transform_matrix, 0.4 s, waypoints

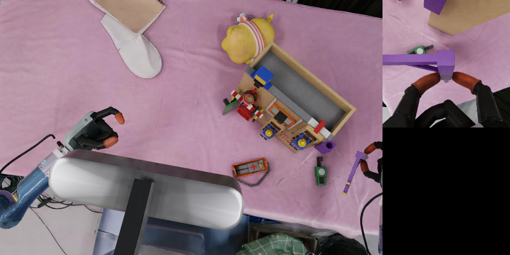R 406 -454 210, 28 20 -94, 95 -16 25, 15, tips 28 106 110, 23 120 137, 4 69 73, -14 77 67, -32 79 67. L 334 159 311, 9 -91 42, 95 -4 -30, 36, tips -17 92 121, -3 123 150, 7 71 81, 25 77 72, 45 80 77. Camera 228 -36 1111, 18 4 -98, 20 -98 0
right matrix: 0.095 0.955 0.282 0.406 0.966 -0.157 0.204 -0.454 0.239 0.253 -0.937 0.210; gripper: 0.015; thumb: 0.028 0.106 0.110; index: 0.023 0.120 0.137; middle: 0.004 0.069 0.073; ring: -0.014 0.077 0.067; little: -0.032 0.079 0.067
left matrix: -0.288 0.954 0.087 0.334 -0.422 -0.044 -0.905 0.159 -0.859 -0.298 0.416 0.311; gripper: 0.036; thumb: -0.017 0.092 0.121; index: -0.003 0.123 0.150; middle: 0.007 0.071 0.081; ring: 0.025 0.077 0.072; little: 0.045 0.080 0.077

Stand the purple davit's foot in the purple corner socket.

right matrix: 0.052 0.985 0.165 0.409 0.788 -0.142 0.599 -0.373 0.613 0.099 -0.784 0.331; gripper: 0.000
left matrix: -0.288 0.954 0.088 0.335 -0.423 -0.044 -0.905 0.159 -0.859 -0.297 0.416 0.311; gripper: 0.040
